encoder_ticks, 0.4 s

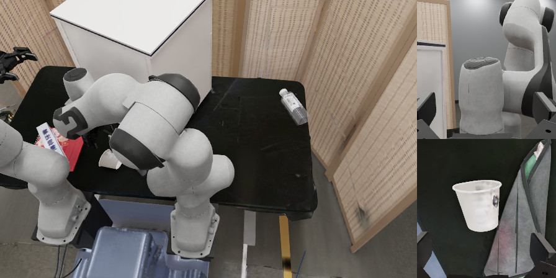R joints 14 -16 47 -149 19 137 -66, 214 121 189, -1 2 -100, 92 -39 -1, 85. L joints -11 -11 58 -131 -47 42 90, 257 297 491, -26 -96 13, -96 26 0, 85. Camera -442 -343 1200, 56 5 -83, 9 -100 0
2204,1866,2588,353,2259,3610,1298,85,1917,1924,2713,560,1509,2522,3069,85

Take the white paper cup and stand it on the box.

2145,2068,2645,322,2017,3788,1421,85,1917,1923,2713,560,1510,2522,3068,85
